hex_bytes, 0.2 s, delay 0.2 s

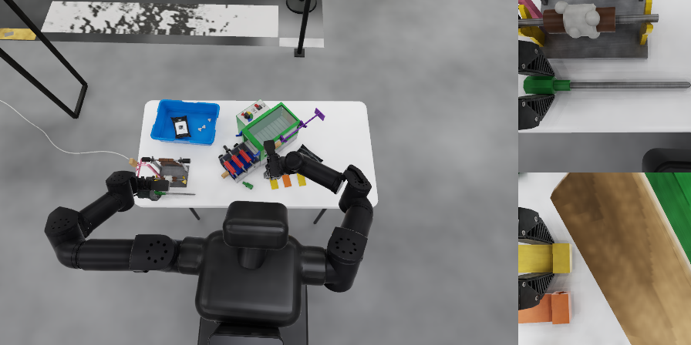R 64 1277 474, -4 98 17, 98 0 19, 35. L -496 1276 382, -2 98 18, -3 18 -98, 23. Camera 1294, 0 93 36, 100 0 0

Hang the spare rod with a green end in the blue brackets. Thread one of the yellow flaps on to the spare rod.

7C57FB6C48017F9802FFF8028396C07EE7FD805FFF
